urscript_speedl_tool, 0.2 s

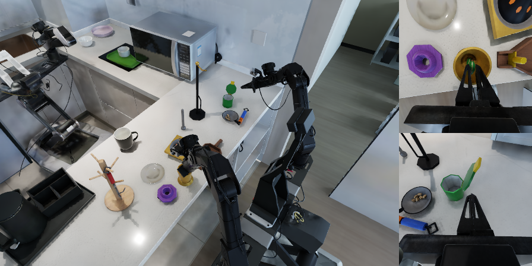R 271 883 1215, -88 43 18, 22 4 97, 0. L -58 903 628, -30 88 37, 70 -5 71, 10. Camera 996, 1 73 69, 100 -1 0

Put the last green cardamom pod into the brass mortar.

speedl(in_tool([0.054, 0.059, 0.010, 0.09, 0.07, -0.04]), a=5) # right
rq_move(255) # right
speedl(in_tool([0.000, 0.000, 0.000, 0.00, 0.00, 0.00]), a=5) # left
rq_move(238) # left
